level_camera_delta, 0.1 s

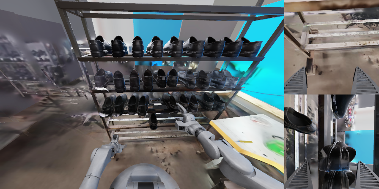R 288 480 488, -10 28 95, -2 -96 28, 119. L -209 840 393, 0 86 52, 100 1 -1, 119. Base. Camera 559, 0 54 84, 100 -1 0

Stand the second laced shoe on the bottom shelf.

R499503504502500501501 L500500500 B500500500
